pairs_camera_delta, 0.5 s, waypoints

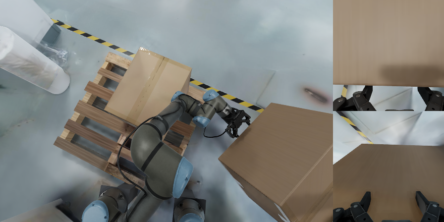R 741 412 825, -48 -59 65, -76 65 3, 88. L 438 121 992, 71 66 24, -66 75 -8, 88. Camera 1326, -6 -22 -97

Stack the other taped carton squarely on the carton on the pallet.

R: position x=-18 y=-20 z=-9 rotation rx=+0.1 ry=+0.3 rz=-0.8 | L: position x=-17 y=-11 z=-11 rotation rx=+0.0 ry=+0.3 rz=-0.7
